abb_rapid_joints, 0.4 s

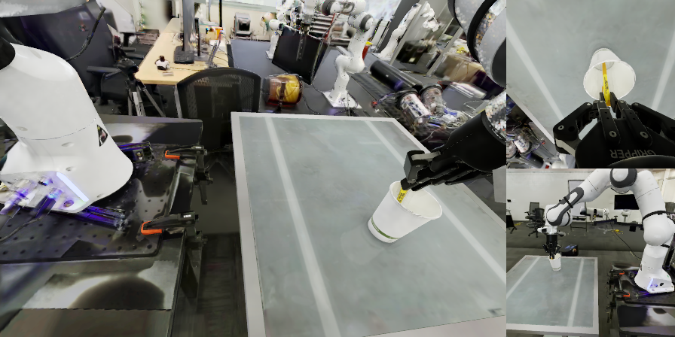R joints -37 32 25 -105 3 133 -99, 633 -107 122, 4 25 -97, -99 17 0, 17. Camera 272 -320 390, 15 68 -72, 99 -10 11
MoveAbsJ [-37.0,32.2,25.4,-105.5,3.1,133.4,-99.1], vmax, fine, tool0;
g_MoveTo 17.1;

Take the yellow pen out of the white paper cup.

MoveAbsJ [-37.6,29.6,26.1,-106.0,3.7,131.5,-98.7], vmax, fine, tool0;
g_MoveTo 0.0;
